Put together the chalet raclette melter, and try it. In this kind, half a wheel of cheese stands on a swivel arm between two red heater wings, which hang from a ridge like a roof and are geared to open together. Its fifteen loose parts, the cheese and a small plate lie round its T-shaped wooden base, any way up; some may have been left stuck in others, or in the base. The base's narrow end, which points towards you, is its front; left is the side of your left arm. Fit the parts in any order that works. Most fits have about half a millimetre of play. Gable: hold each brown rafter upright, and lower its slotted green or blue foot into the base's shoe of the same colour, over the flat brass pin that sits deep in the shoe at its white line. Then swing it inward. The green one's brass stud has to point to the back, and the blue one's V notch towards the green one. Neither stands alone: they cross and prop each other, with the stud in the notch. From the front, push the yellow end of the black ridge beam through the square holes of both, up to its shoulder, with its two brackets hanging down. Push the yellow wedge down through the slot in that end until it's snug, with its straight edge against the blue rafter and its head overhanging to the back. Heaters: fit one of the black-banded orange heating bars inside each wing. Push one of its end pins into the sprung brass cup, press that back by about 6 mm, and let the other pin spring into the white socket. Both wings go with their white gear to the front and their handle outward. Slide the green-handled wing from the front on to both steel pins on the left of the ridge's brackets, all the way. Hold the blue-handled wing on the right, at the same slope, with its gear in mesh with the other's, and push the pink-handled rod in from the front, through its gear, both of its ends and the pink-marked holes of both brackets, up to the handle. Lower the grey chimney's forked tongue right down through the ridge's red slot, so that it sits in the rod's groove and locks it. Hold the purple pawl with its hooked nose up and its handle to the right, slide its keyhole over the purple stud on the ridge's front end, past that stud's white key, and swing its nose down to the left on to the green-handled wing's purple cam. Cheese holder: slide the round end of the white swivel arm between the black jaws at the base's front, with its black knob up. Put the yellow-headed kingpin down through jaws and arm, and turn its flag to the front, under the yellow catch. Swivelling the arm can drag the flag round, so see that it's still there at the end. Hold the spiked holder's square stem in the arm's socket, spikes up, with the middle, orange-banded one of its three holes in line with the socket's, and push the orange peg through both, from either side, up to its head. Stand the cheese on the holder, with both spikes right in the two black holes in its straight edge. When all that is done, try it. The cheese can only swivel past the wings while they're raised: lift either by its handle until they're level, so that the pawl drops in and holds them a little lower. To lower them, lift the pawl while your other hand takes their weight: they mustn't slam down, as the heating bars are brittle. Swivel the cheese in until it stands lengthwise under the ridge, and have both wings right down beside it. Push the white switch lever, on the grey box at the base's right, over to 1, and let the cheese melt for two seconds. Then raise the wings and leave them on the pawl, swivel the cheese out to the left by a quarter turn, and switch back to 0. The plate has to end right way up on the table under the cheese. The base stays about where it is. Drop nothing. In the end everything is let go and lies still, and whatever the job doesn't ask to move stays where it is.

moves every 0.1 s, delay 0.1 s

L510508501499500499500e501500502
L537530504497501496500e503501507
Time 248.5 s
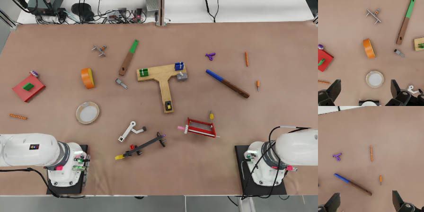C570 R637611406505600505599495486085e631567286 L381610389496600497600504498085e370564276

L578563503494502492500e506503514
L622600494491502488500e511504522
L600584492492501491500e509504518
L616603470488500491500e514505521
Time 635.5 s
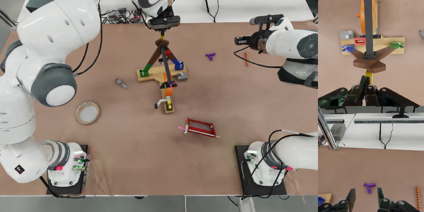C570 R594658398487568572599502516038e633564261 L497654403503600510401504484000e412595311

L498549496496499503500
L498552495496499503500
L499555495496499504500
L499558494495499504500
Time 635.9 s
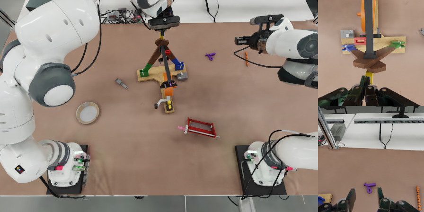C570 R594658398487568572599502516038e633564261 L497654403503599511401505484000e412594310

L499559494495499504500
L499562494495499504500
L499565494495499504500
L498566494495499504500
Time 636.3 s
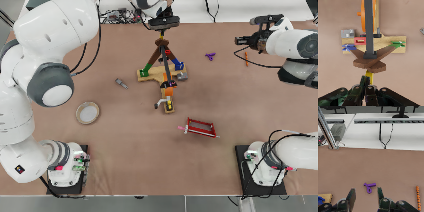C570 R594658398487568572599502516038e633564261 L497654404504599511401506484000e411593310

L498566494495499505500
L498566494494499505500
L498566494494499505500
L499566494494499505500
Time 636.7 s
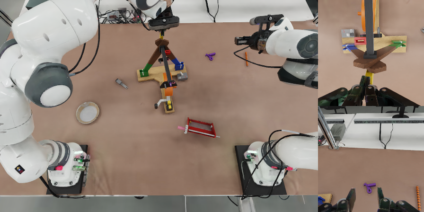C570 R594658398487568572599502516038e633564261 L497654404504599512401506484000e411593309

L498566494494499505500
L498566494494499505500
L498566494494499505500
L498566494494499505500
L499560495495499505500
L499554495495499504500
L499548496496499504500
L499543496496499503500
L499537497497499503500
L499531497497500502500
L499525498498500502500
L499519498
L499513499498500501500
L499507500499500501500
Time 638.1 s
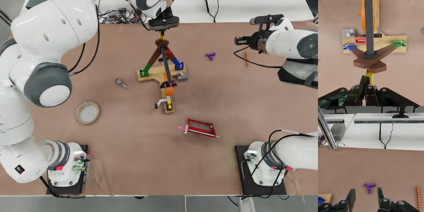C570 R594658398487568572599502516038e633564261 L497654403505599512402507484000e411592309

L499494499499500501540
L499482499499500501540
L499466498499500501540
L499454496499500501540
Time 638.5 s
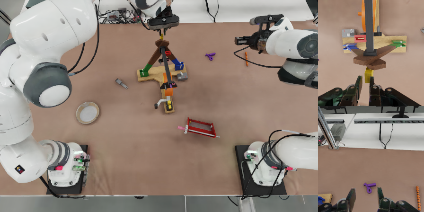C570 R594658398487568572599502516038e633564261 L497652403505599512402506484020e411592309

L500462497500500501528
L502477499500500500515
L504492499
L504500499
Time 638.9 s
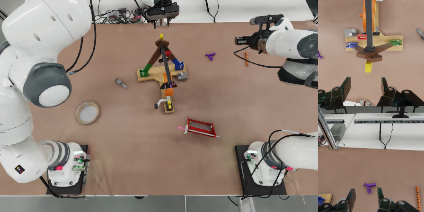C570 R594658398487568572599502516038e633564261 L496641403505599512402507484054e411592309

L503501499
L503501498
L503501498
L503501498
L503501498
L503501499
L504501499
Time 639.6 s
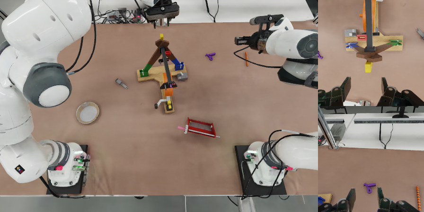C570 R594658398487568572599502516038e633564261 L496641403505599512402507483055e411592309

L505501500
L505501501
L505501502
L505501502
L505501502
L505502502
L505502502
L505502502
L505502502
L505502502
L505502502
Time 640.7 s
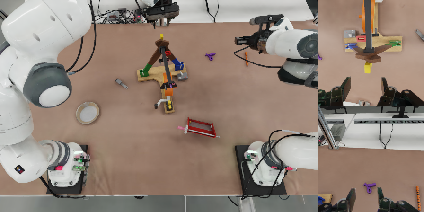C570 R594658398487568572599502516038e633564261 L496641402504599512402506484055e411592309

L504501502
L504501502
L502500501
hold
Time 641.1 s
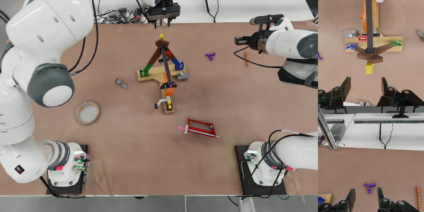C570 R594658398487568572599502516038e633564261 L497642402504599511402506484055e412594310

hold
hold
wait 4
L499498500500500501520
L499496500500500500520
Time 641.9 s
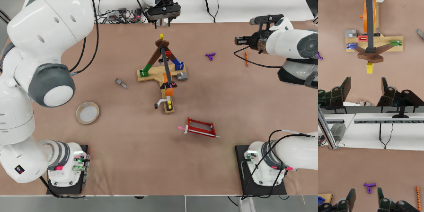C570 R594658398487568572599502516038e633564261 L497642402504599511402506484055e412594310

L500496501500500500519
L500498501500500500506
hold
hold
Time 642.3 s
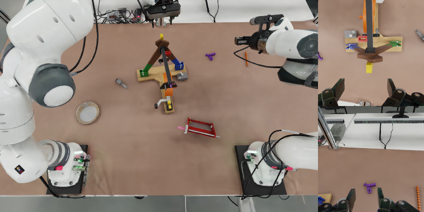C570 R594658398487568572599502516038e633564261 L496640402504599511402506484075e412594310

L501501501
hold
hold
L498501503e500501501
L492504507500496500500e498501503
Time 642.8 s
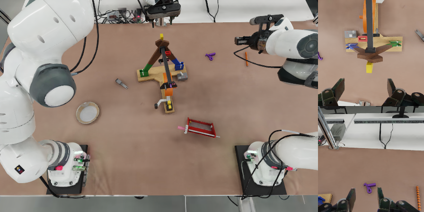C570 R594658398487568572599502516038e633564261 L497641402504599511402506484075e412595311

L481508515499491500500e494500505
L467514525498484500500e490500509
L451520534497477501500e485499513
L438526539495470500500e480498515
L426530541494465500500e476497516
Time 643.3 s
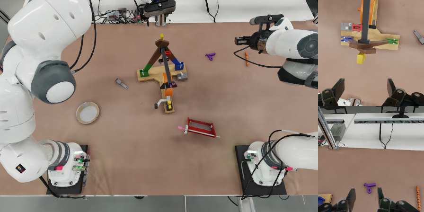C570 R594658398487568572599502516038e633564261 L488644410502599510405505469075e410595313

L414534542494460500500e472495516
L404536542494455501500e468493515
L394539539494451501500e465493515
L386541536494447501500e461492514
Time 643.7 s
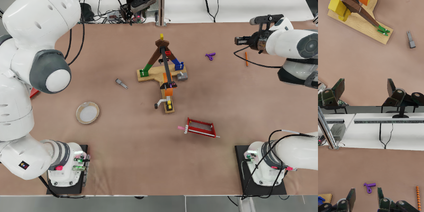C570 R594658398487568572599502516038e633564261 L461654424497600504425500434075e402596320

L378543531494444501500e459492513
L371545525494441501500e456491511
L366546517495438502500e454491509
L362546507495436503500e452490506
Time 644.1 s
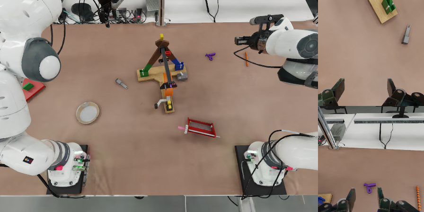C570 R594658398487568572599502516038e633564261 L423666434494600493473492404075e390596326

L406533500497455502500e467490501
L405532491496454502500e466490498
L399532483495449503500e465489496
L380537474494440505500e458489495
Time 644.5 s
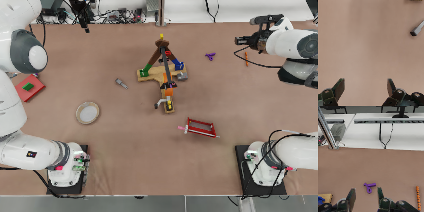C570 R594658398487568572599502516038e633564261 L387678436497599484526486404075e377596329

L366541464493435505500e452488493
L404530470496453503500e465488492
L410529463496453503500e466488489
L413528455495450505500e468487487
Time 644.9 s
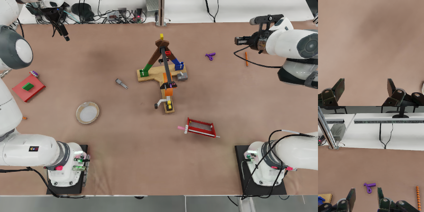C570 R594658398487568572599502516038e633564261 L349689429503597476574482435075e364596330

L405531443493443506500e464487484
L399532432492440506500e460486482
L402530426491441505500e460486479
L413527423491443505500e463486478
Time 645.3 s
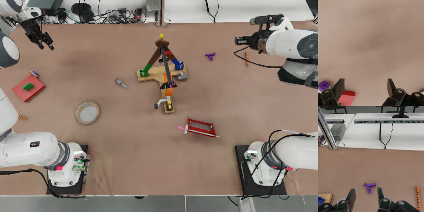C570 R594658398487568572599502516038e633564261 L318699414511595471598484485075e353596328

L427524425492446505500e468485477
L440521428492450505500e473485477
L452518432492455505500e478485477
L462515437493460504500e482485478
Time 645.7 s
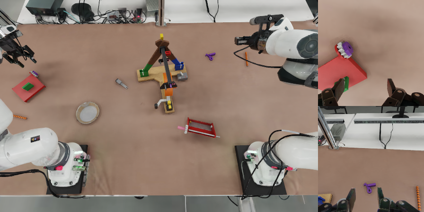C570 R594658398487568572599502516038e633564261 L292707392522593470592491539075e341596324

L470511445494465504500e486485479
L479508453495471503500e490485480
L487505462496477503500e494485482
L495502473498484502500e498485485
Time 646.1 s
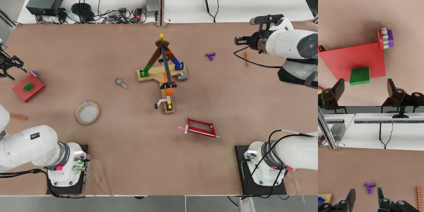C570 R594658398487568572599502516038e633564261 L280712377529591470574498567075e335596321

L501499483500489502500e503485488
L505497489501493502500
L506497491501495502500
L506497491501496502500
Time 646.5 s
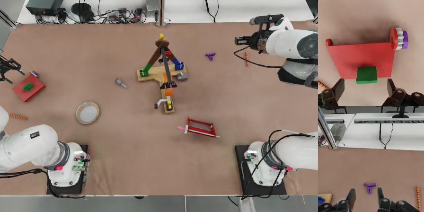C570 R594658398487568572599502516038e633564261 L278713374531590471569499573075e333596320

L506497491501496502500
L506497491501496502500
L506497491501497502500
L506497491501497501500
L506497491501497501500
L506498491501497501500
L506498491501497501500
L506498491501497501500
L506498491501497501500
L506497491501497501500
L506498491501497501500
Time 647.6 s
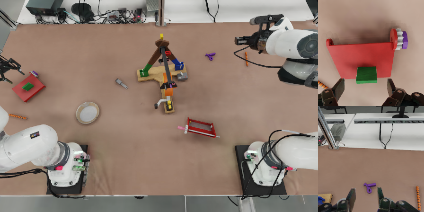C570 R594658398487568572599502516038e633564261 L278712374531591472568499573075e333595319

L507500490
L506503490
L506505490
L506505491
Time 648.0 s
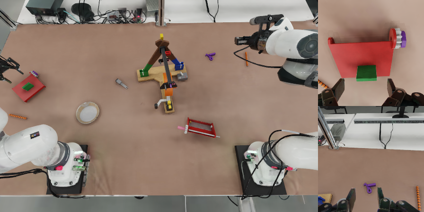C570 R594658398487568572599502516038e633564261 L278710374531592474567499574075e334593318

L506505491
L506505492
L505505492
L505505492
L505505492
L505505492
L505505492
L505504493
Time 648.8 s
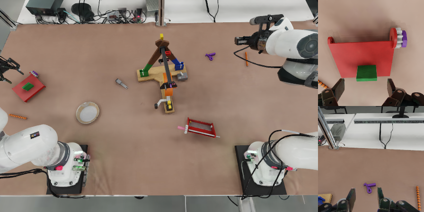C570 R594658398487568572599502516038e633564261 L279711373531591474567499574075e334593318

L504502495
R510502511499503499500 L502499497
R520504521498505497500 L501498499
R529508530496508496500
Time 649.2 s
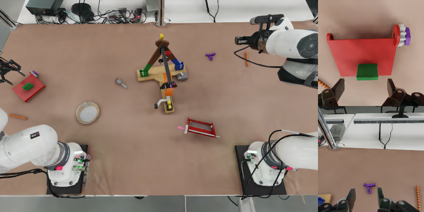C570 R595658399488569572599502515038e633564262 L280712372531591473566499575075e335592317

R532511535495508495500
R532514537494509495500
R522512529495506496500
R523514527495506496500
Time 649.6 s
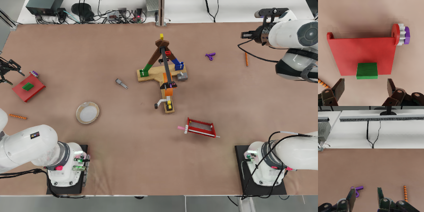C570 R606660407497572570600498505038e634564268 L280712372531591474566499575075e335592317

R526515526494507495500
R532517527493508495500
R525513523494506495500
R526516522493506496500
